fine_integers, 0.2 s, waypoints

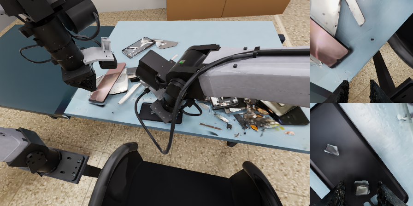R 220 74 27, 18 23 -96, 80 -60 1, 36. L 215 292 137, -1 0 -100, -81 -58 1, 24. Camera 1 17 452, 49 21 -85, 21 -97 -12
22035,7411,2734,-26726,-13405,-4088,3596,21533,29206,13719,27917,-14285,-136,2445

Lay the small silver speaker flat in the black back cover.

21951,5359,7509,-26670,-13473,-3997,3638,21515,29170,13670,28020,-14285,-265,2384
